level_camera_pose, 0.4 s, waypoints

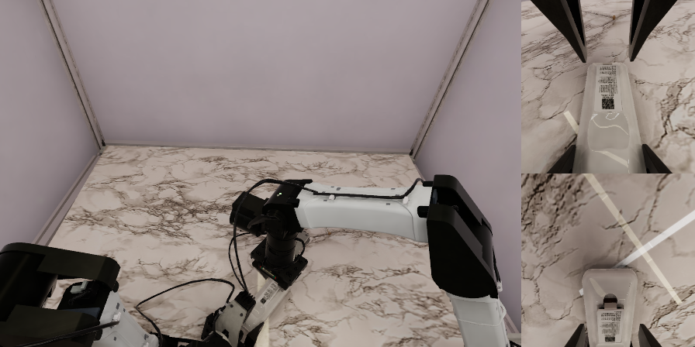R 58 608 343, 0 100 -2, 78 -1 -63, 43. L 4 648 277, 59 38 72, 78 0 -63, 51. Camera 663, 3 65 76, 100 -4 0
R514652336500600498578499437043 L501662319559538572578500437051

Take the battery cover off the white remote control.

R514656336502600498578497438042 L500664319558540571576503435028
